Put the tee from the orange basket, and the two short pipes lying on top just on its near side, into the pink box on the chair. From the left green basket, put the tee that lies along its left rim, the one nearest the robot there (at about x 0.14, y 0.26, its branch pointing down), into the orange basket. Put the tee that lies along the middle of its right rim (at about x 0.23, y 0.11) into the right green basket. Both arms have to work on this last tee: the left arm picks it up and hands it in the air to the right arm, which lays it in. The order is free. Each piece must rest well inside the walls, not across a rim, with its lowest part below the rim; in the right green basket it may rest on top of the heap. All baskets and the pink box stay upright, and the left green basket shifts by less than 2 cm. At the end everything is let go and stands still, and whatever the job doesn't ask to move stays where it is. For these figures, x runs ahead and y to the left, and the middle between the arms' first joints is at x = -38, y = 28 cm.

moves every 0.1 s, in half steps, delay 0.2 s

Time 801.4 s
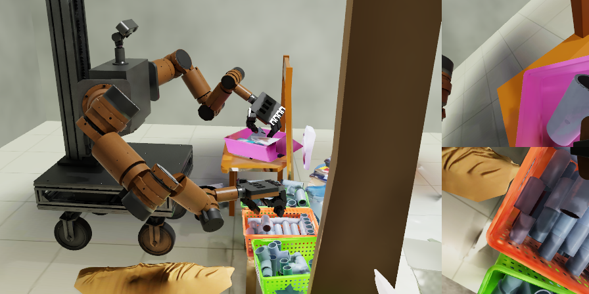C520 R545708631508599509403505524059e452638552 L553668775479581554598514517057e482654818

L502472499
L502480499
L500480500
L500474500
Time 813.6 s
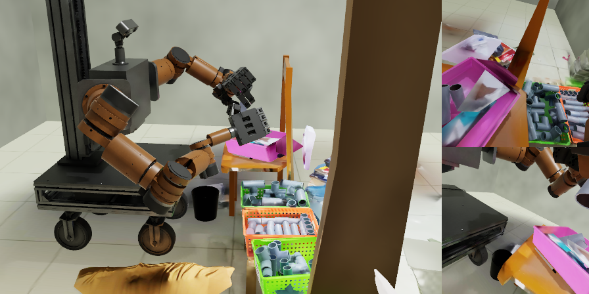C520 R525628697469523592410462479059e461644572 L525619710547586478557452433028e501633842

R501498494
R501500494 L501498502
R502500496
R502498496
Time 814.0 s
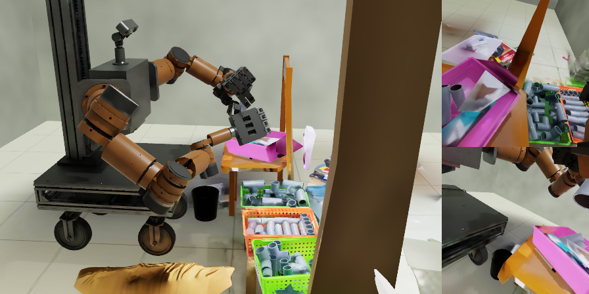C520 R525628696469523592410462479059e461644571 L525619710547586478557452433028e501632842

R502498496 L501498502
R500500497
hold
hold
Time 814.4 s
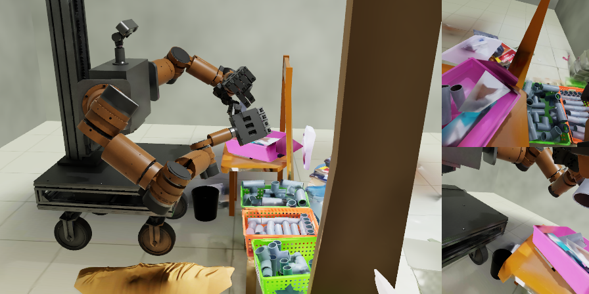C520 R525628696469523592410462479059e460644569 L525618711547586478557452433028e501632842

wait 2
R515542467488510502500e489502480
R539624403468528508500e470502447
R536638393466528509500e469498443
R512566449484510506500e486498473
R501512492
